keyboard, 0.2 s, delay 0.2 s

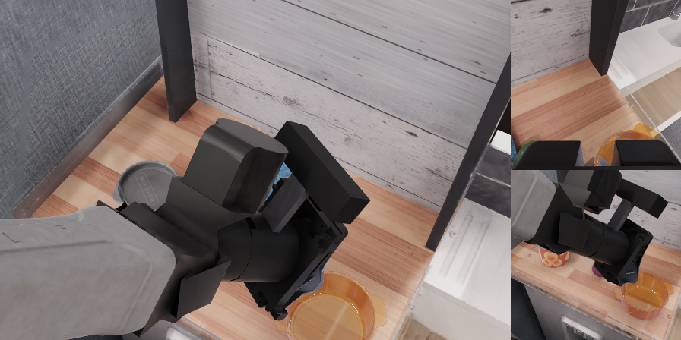R 54 571 271, 69 65 31, 48 -9 -87, 4. Camera 600, 0 81 58, 100 0 0

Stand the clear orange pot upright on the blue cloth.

> a7 r10 s2 k2 q2 j2 x4
